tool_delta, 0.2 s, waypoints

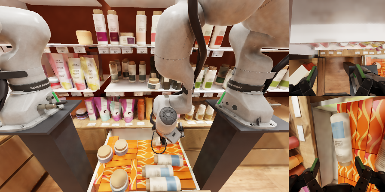R 119 547 480, 7 87 48, 4 48 -88, 87. L -700 -105 547, 0 87 49, 100 -2 4, 91. Camera 851, 1 46 89, 100 -1 0

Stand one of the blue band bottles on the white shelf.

R511512507494501492499 L500500500500500500501
